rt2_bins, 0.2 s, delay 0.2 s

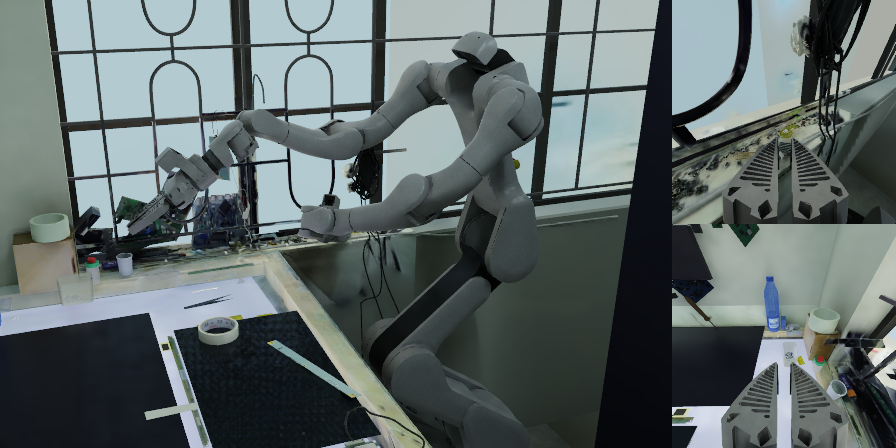R 859 -133 188, 80 0 -59, 0 -100 0, 21. L 233 -341 13, -52 -73 -44, -81 58 0, 21. Camera 955 1633 814, -31 -89 -34, -94 33 0

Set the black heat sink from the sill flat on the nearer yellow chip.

0 128 128 128 128 128 128 207 128 129 134 129 128 127 220
